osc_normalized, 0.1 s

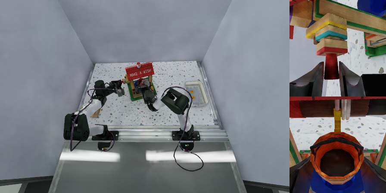R 387 24 149, 95 28 11, 28 -96 0, 61. L 363 186 193, 66 -72 -22, -45 -14 -88, 18. Camera -208 -47 932, 51 5 -86, 1 -100 -5

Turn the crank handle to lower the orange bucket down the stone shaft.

[0.007, 0.000, 0.028, 0.004, -0.005, -0.002, 0.53, -0.006, 0.000, -0.013, 0.000, 0.019, -0.001, 0.74]
